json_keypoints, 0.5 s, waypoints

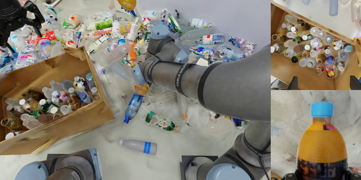R 480 -78 173, -19 10 -98, -44 -90 -1, 64. L 398 321 576, -9 15 -99, 77 -62 -16, 87. Camera 87 -17 961, 38 1 -93, 1 -100 0
{"right": {"points": [503.3, -91.0, 289.9, 498.7, -40.7, 173.2, 461.9, -116.2, 172.4]}, "left": {"points": [408.0, 303.5, 694.5, 438.9, 288.2, 567.7, 356.6, 354.4, 584.9]}}

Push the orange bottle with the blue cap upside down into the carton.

{"right": {"points": [503.2, -69.2, 446.8, 505.2, 4.1, 349.3, 462.9, -8.4, 349.0]}, "left": {"points": [487.5, 253.5, 662.6, 492.2, 233.6, 532.8, 394.3, 223.8, 575.0]}}
